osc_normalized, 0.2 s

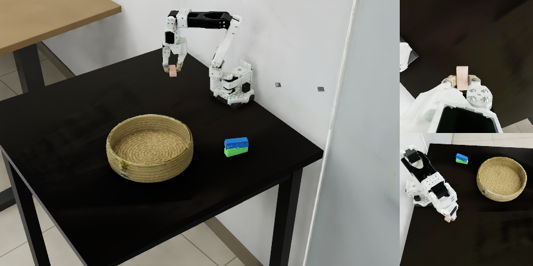R 95 -135 80, 1 -2 -100, 81 -59 2, 17. Camera 909 871 854, -53 -58 -61, -74 68 0

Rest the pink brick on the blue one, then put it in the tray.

[0.123, 0.071, 0.036, -0.008, -0.007, 0.214, 1.00]
